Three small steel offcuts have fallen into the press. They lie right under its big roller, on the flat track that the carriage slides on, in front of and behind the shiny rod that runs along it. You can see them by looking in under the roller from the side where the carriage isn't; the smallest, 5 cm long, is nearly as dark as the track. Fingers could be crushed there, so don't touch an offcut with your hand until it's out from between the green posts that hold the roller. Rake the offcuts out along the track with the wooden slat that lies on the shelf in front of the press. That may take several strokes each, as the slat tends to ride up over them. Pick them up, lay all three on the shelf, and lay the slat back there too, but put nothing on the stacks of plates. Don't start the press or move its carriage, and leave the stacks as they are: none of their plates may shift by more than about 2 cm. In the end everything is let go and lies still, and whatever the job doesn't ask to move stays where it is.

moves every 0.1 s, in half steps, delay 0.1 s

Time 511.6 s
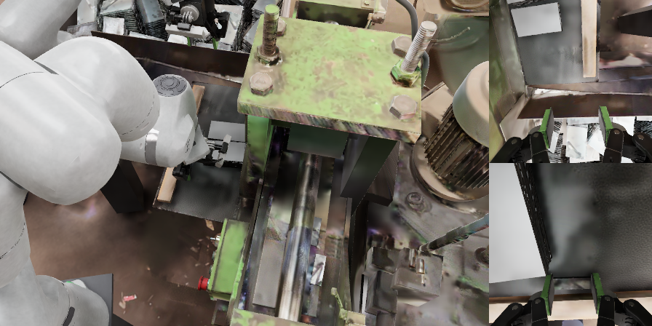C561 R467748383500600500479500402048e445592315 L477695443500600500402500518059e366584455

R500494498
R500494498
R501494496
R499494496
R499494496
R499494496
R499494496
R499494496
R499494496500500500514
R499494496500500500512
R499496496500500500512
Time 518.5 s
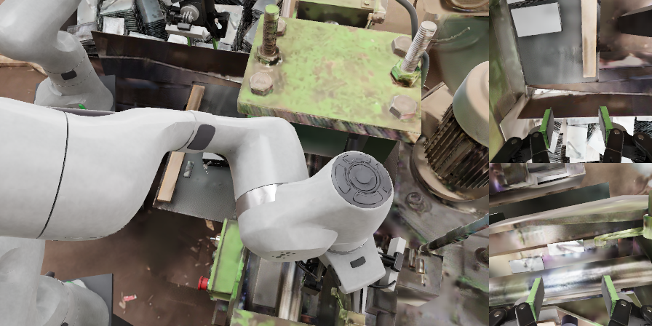C561 R536693303501600502464502407072e426580287 L477695443500600500402500518059e366584455

R531566499496492501500
R526560501496492501500
R522556502496492501500
R518550503498494502500
R518546503498494502500
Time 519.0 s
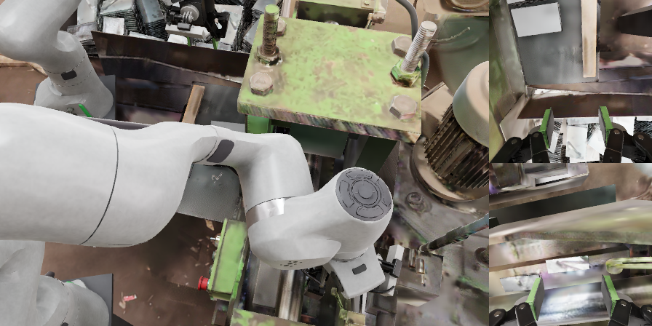C561 R538702304501600502465502406072e432582288 L477695443500600500402500518059e366584455

R516542503498494502500
R516536503496494501500
R516534503496494501500
R514532502496494501500
R514532502498494502500
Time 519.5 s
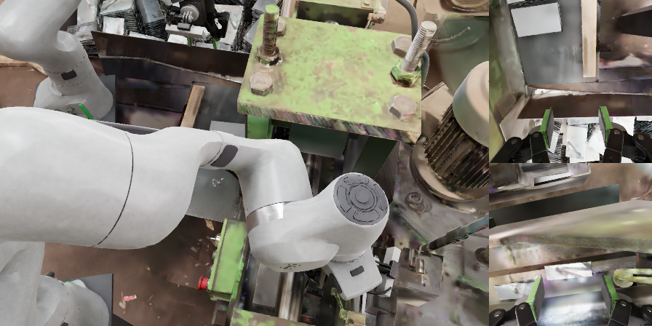C561 R538705304501600502465502406072e434582288 L477695443500600500402500518059e366584455

R514534502498494502500
R514534502498494502500
R514534502498494502500
R514530502498494502500
R514526502496494501500
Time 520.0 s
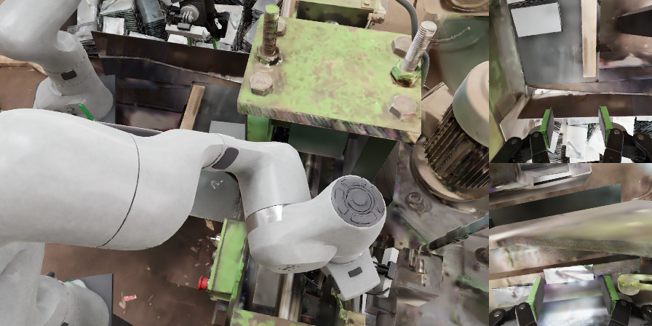C561 R538707304501600502465502406072e435582288 L477695443500600500402500518059e366584455

R514524502496494501500
R514522502496496501500
R512520500
R513514498
R511506496
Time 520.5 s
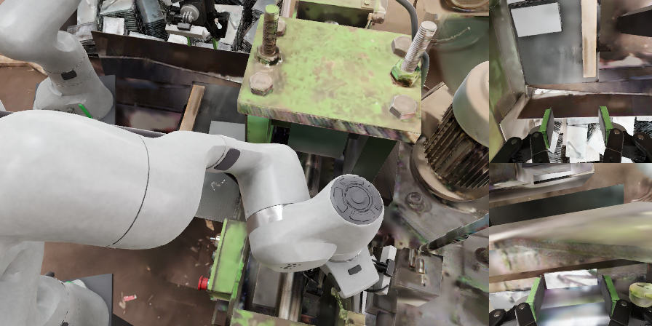C561 R539709305501600500468501405073e437583288 L477695443500600500402500518059e366584455

R509506495
R505506497
R503506496
R500506498
R498506498
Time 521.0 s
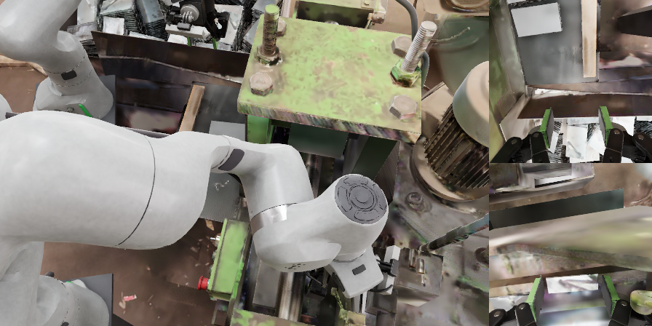C561 R540709305501600500468500405073e438583288 L477695443500600500402500518059e366584455

R496506499
R496506499
R496506499
R496506499
R496506499
R496506499
R496502499502500502494
R496498499502500502494
R496498499502500502488
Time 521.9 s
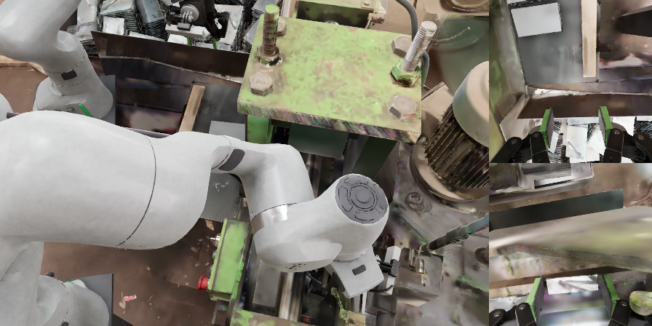C561 R541709304501600500467500406067e438583288 L477695443500600500402500518059e366584455

R491498503502498502493
R491498503502498502494
R489500504
R489500504
R489500504
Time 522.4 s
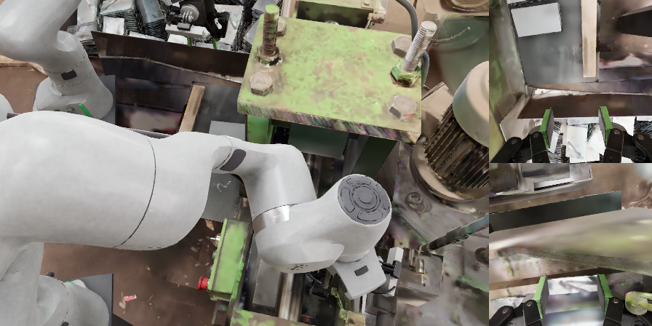C561 R541708304501600500467500406062e438583288 L477695443500600500402500518059e366584455

R489500504
R489500504
R489500504
R489500504
R489500504502498502460
R489500504502498502460
R489500504502498502460
R489500504
R489500504
R489500504
R489500504
R489500504
R489500504
R490470500
R488438498
R487398494
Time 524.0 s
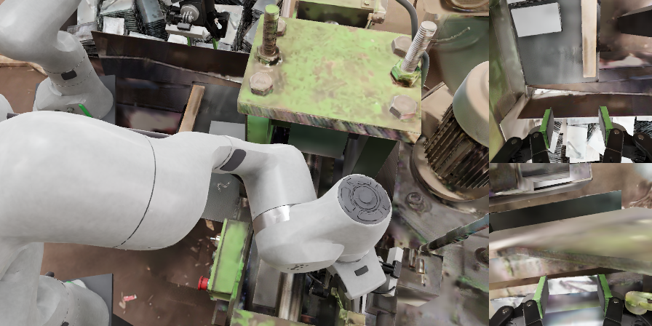C561 R540708304500600500467500406062e437583288 L477695443500600500402500518059e366584455

R490360488
R490372490
R487402494
R484440497
R486464500
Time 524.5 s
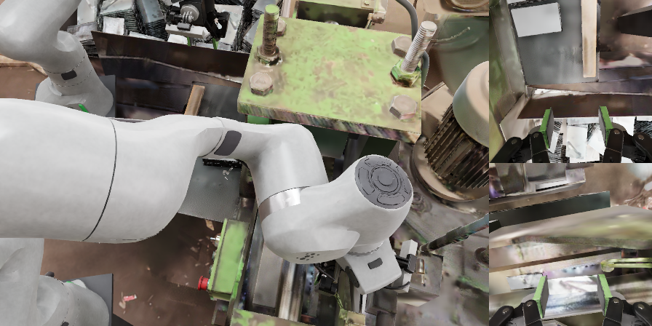C561 R541694302499600499466499406062e432582288 L477695443500600500402500518059e366584455

R486472500
R488474500
R488476500
R490484500
R492494499
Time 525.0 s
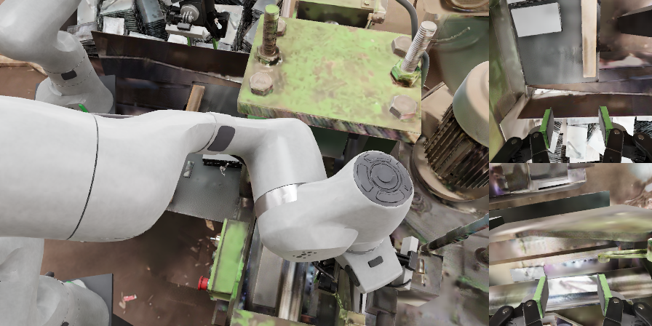C561 R540690302500600500468500405062e429581288 L477695443500600500402500518059e366584455

R496502499
R500506500
R504506503
R506504503
R508502503
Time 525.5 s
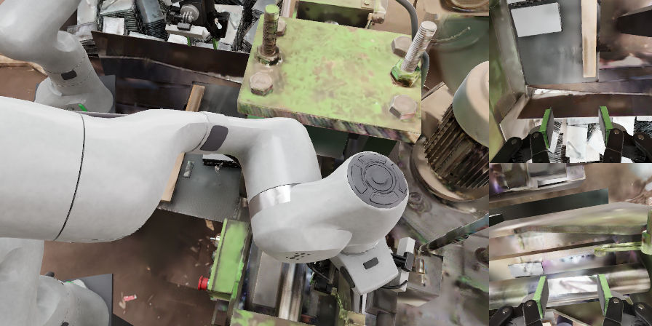C561 R538690302500600500468501405062e428580287 L477695443500600500402500518059e366584455

R508502503
R508502503
R508502503
R508502501
R508502501
R508502501
R506502501
R506502501
R506502501
R504502501
R504502501
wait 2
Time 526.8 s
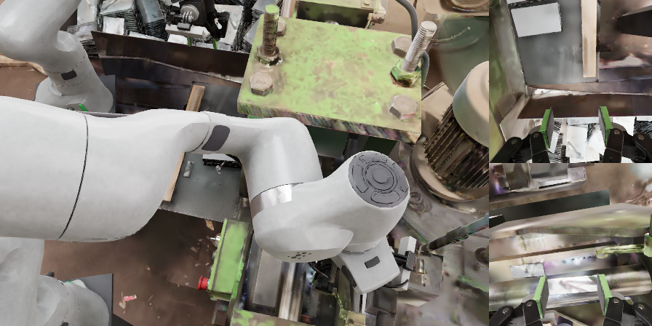C561 R539690302500600501468501405062e428581287 L477695443500600500402500518059e366584455

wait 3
R473486505
R445472511
R431464512
R404466514
R384472512
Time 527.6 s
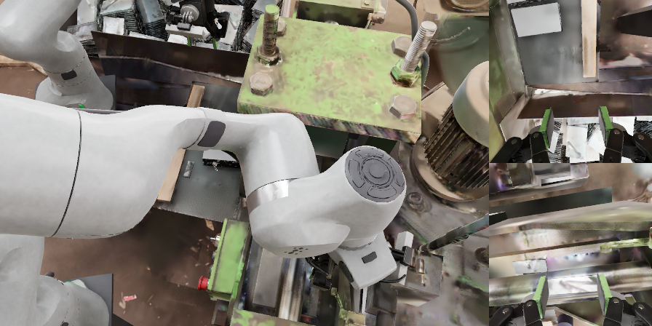C561 R536688305500600501469501405062e424580288 L477695443500600500402500518059e366584455

R370480514
R388486511
R386490511498508500490
R384492512498512500490
R378494513498514500490
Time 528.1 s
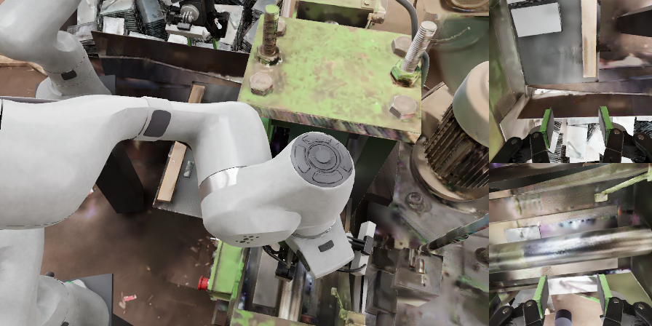C561 R521687308500600501468501405062e410579287 L477695443500600500402500518059e366584455

R395494510498512500490
R391492508498518500490
R387494507500524500490
R379496509500530500490
R397496507498524498490
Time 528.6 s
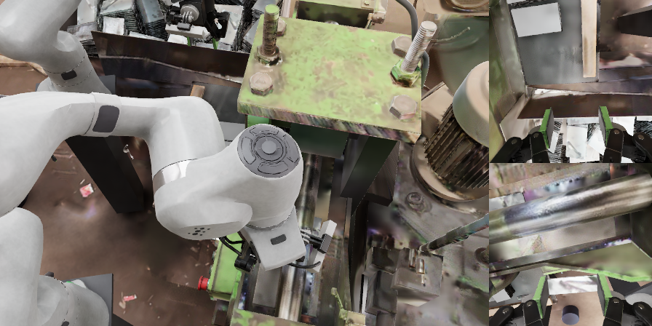C561 R505687310499600501458501409062e396580287 L477695443500600500402500518059e366584455

R393496506498526498490
R389498507498528498490
R381500510498532498490
R399498507498526498490
R401506511499528496490
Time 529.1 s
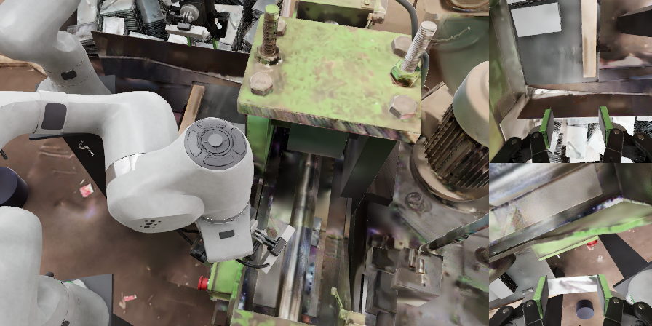C561 R490688313498600501444500417062e381585286 L477695443500600500402500518059e366584455

R399514519499530496490
R394524526498536498490
R416518516499526496490
R429528524499526496490
R439538534499530496490
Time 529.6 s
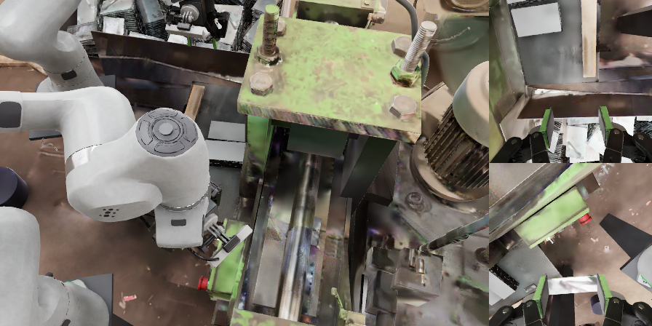C561 R477692319499600501431499427062e369590284 L477695443500600500402500518059e366584455

R441550547499534496490
R457542535499526496490
R473548536499522496490
R489554543501524496490
R494566556500526498490e550472525
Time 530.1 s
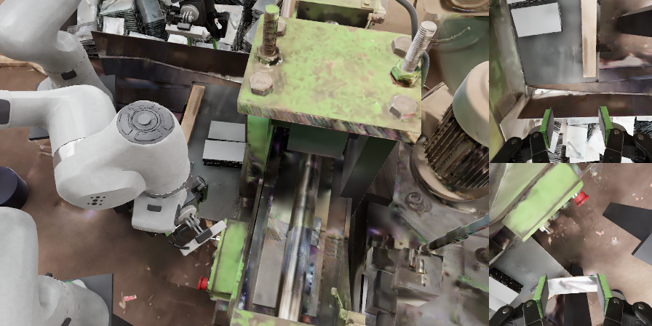C561 R471699328500600501420501439062e368591285 L477695443500600500402500518059e366584455

R494558546500520500490e550470525
R500564549500518502490
R510566550499520504490
R516570560499522504490
R512556551499518504490
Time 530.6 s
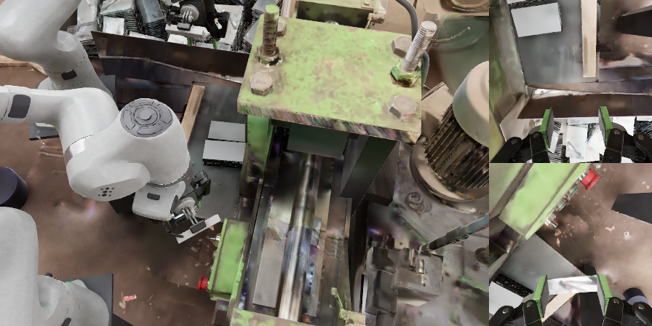C561 R472710337503600500414502449062e378586290 L477695443500600500402500518059e366584455

R512558557501518506490
R516562560501518504490
R517568564501520504490
R513556551499516504490
R513560551499516504490
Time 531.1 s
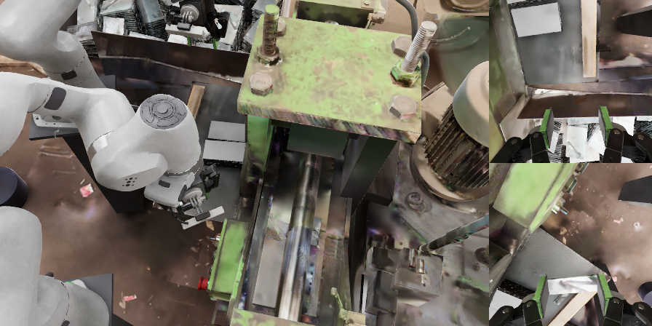C561 R474721348502600501409502458062e397581298 L477695443500600500402500518059e366584455

R517562554499516504490
R518570560500518502490
R512558549501514504490
R505566541503512507490
R503566529503508507490
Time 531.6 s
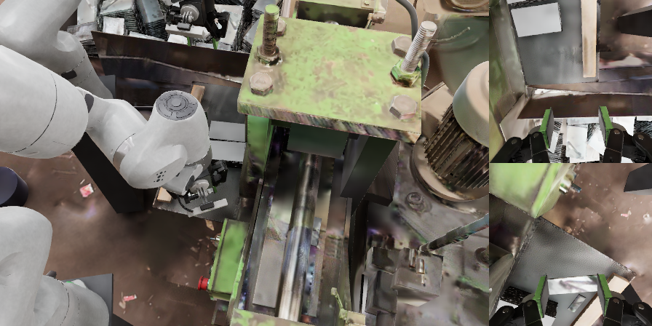C561 R478730357502600499406502465062e421581301 L477695443500600500402500518059e366584455

R500568522501508504490
R495558517503506505490
R492552511501504504490
R491544507
R491536503
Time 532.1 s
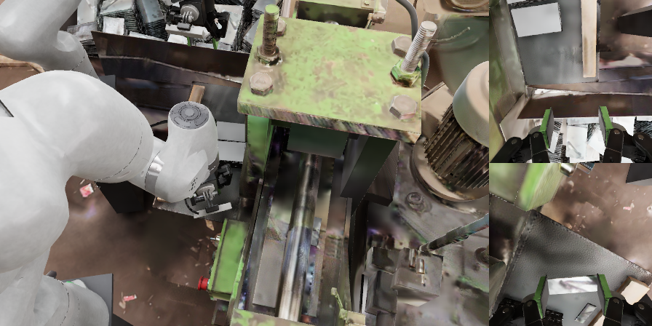C561 R479740360499600501405500469062e441586298 L477695443500600500402500518059e366584455

R492530501
R492528499
R494526497
R492522497
R492522497
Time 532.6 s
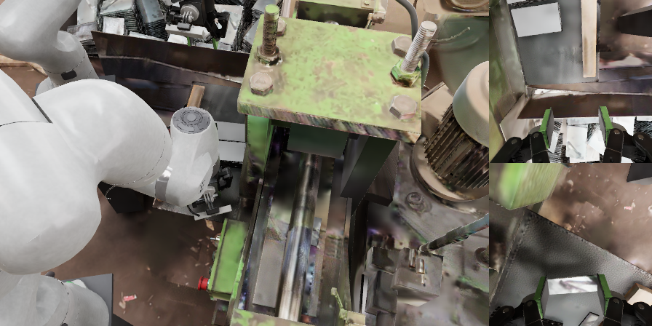C561 R479745360499600501405500469062e447588299 L477695443500600500402500518059e366584455

R492522497
R492516497
R492512497
R493508495
R493506495
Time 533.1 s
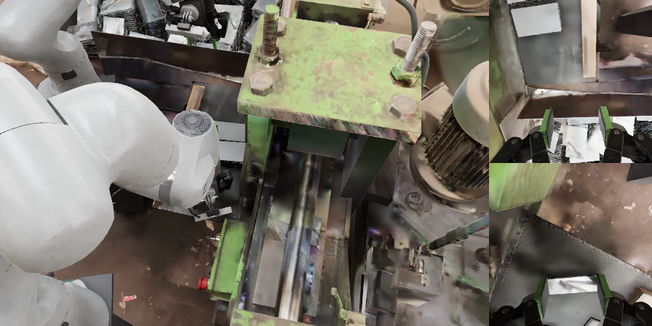C561 R479746361499600501405499469062e449590300 L477695443500600500402500518059e366584455

R493506495
R493506495
R492504497
R495502495
R497500495
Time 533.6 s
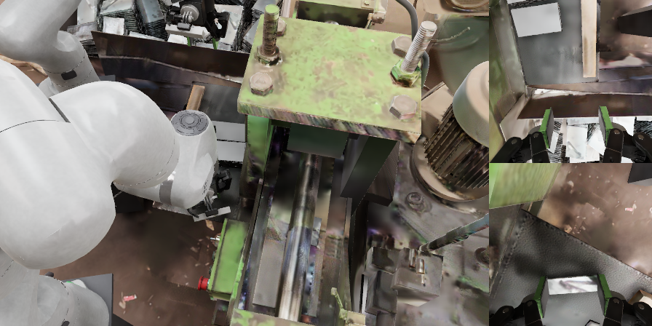C561 R478747360500600500405500469062e449590301 L477695443500600500402500518059e366584455

R499500496
R499500496
hold
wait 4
R502498498500500500514
R502498498500500500512
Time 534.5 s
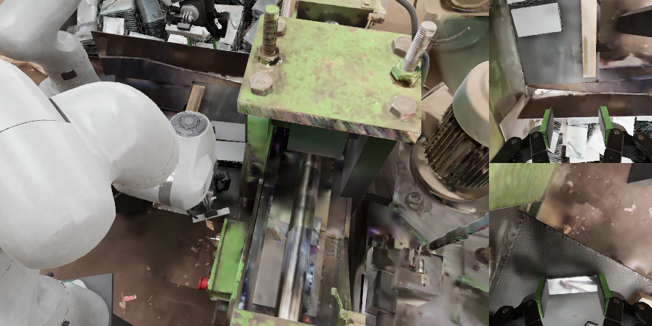C561 R478747360500600500405500469062e449590301 L477695443500600500402500518059e366584456

R502498498500500500512
R502498498500500500508
hold
hold
hold
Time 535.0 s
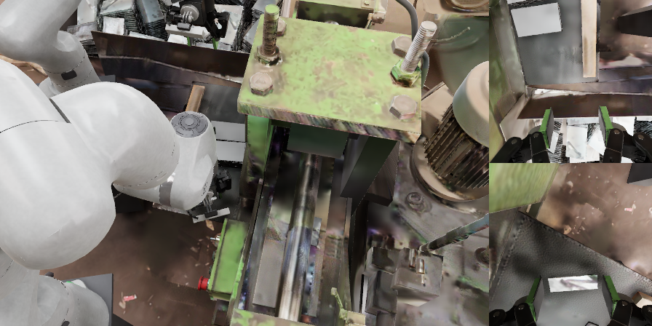C561 R478748360500600500405500469074e448589300 L477695443500600500402500518059e366584456

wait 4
R498452500
R498406498
R495372471498486498500
R493356434493472493500e197436529
R483358398490458488500e160458528
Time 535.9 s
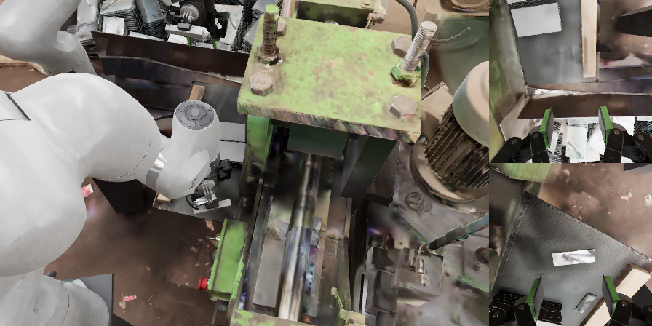C561 R478736363495600505405497468074e435585298 L477695443500600500402500518059e366584456

R484388408490462486500e213478527
R479378411494456487500e214500499
R476368417496450487500
R472364416498448489500
R471366420501446492500
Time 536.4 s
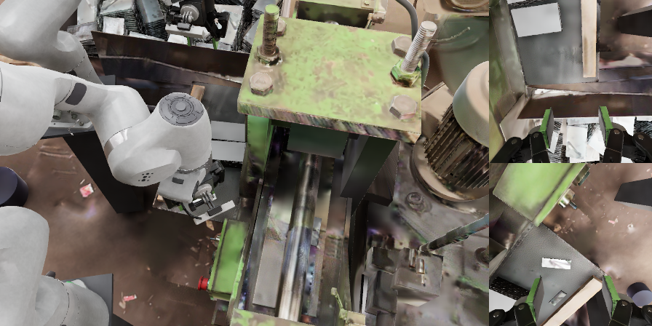C561 R475717345498600498418497444074e395583299 L477695443500600500402500518059e366584456

R471372422505446495500
R486380427507444497500
R502386427506444499500
R527406440504450501500
R545424453504456503500
